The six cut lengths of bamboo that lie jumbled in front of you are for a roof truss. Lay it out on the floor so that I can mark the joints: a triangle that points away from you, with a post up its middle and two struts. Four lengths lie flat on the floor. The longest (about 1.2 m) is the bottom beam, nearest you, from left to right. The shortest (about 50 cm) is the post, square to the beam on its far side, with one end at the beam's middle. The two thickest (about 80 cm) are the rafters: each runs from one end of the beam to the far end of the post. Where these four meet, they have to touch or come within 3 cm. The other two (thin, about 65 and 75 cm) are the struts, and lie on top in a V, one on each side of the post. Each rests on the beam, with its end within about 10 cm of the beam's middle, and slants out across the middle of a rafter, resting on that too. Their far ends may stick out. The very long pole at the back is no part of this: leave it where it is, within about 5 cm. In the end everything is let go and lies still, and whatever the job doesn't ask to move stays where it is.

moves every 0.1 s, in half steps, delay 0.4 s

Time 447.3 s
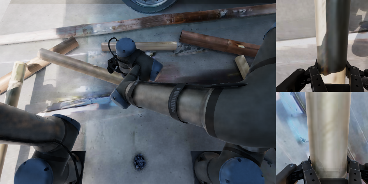C567 R489686339500600500534500594060 L338688283500600501600500503050

L504544500
L506534499
L504518500
L504514500
L504506500
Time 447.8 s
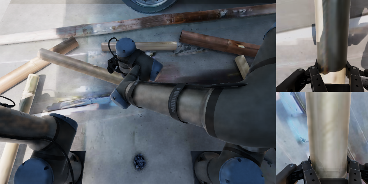C567 R489686339500600500534500594060 L338705279500600500600500499050

L504504500
hold
hold
hold
hold
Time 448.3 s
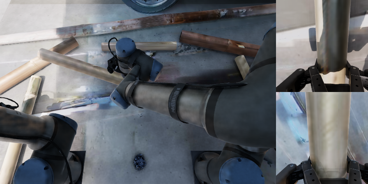C567 R489686339500600500534500594060 L339707279500600499600500499050

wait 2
L500502500
L500504500
L500506500
L500506500
L500506500
L500506500
L500506500
L500506500
L500506500
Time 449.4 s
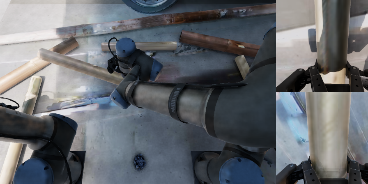C567 R489686339500600500534500594060 L339708279500600499600500499050

L500508500
L500508500
L500500500
hold
hold
